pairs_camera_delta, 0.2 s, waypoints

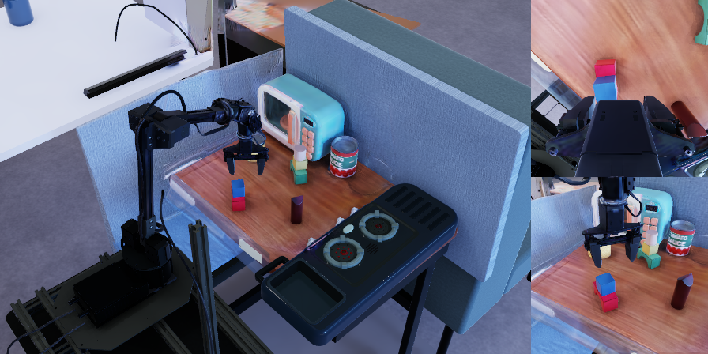R -44 -22 1440, -1 75 66, 100 -1 2, 56. Camera 1058, -1 -74 -67

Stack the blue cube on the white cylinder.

position x=-18 y=+6 z=+5 rotation rx=+0.1 ry=-1.0 rz=-1.2
